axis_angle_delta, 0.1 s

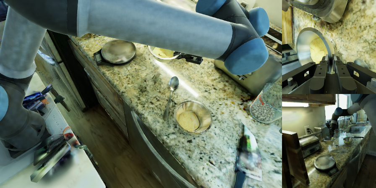R 623 -159 129, -17 63 -75, 19 -73 -66, 8. Camera 185 -464 620, 35 43 -83, 78 -63 0

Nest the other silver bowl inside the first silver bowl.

position: -1.5 -4.1 -0.2; gripper: 0.0
